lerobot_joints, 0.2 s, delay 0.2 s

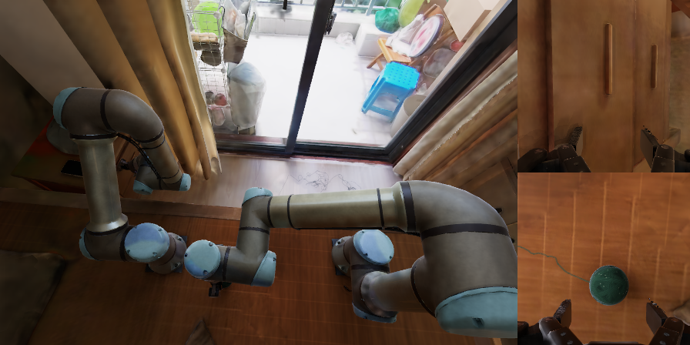R joints 174 -86 113 -117 -91 -5, -81 129 504, 0 0 -100, -100 0 0, 81. L joints 87 -46 139 -190 -45 -170, 407 664 259, 12 70 -71, -11 -70 -71, 64. Camera -163 21 1349, 47 -1 -88, 1 -100 2
{"right_j1.pos": 174.1, "right_j2.pos": -86.3, "right_j3.pos": 112.7, "right_j4.pos": -116.9, "right_j5.pos": -90.7, "right_j6.pos": -5.0, "right_grip.pos": 92, "left_j1.pos": 87.5, "left_j2.pos": -45.6, "left_j3.pos": 139.0, "left_j4.pos": -190.3, "left_j5.pos": -45.2, "left_j6.pos": -170.2, "left_grip.pos": 73}

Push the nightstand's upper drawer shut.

{"right_j1.pos": 174.1, "right_j2.pos": -86.3, "right_j3.pos": 112.7, "right_j4.pos": -116.9, "right_j5.pos": -90.7, "right_j6.pos": -5.0, "right_grip.pos": 92, "left_j1.pos": 87.9, "left_j2.pos": -45.5, "left_j3.pos": 138.8, "left_j4.pos": -190.5, "left_j5.pos": -45.3, "left_j6.pos": -169.7, "left_grip.pos": 73}
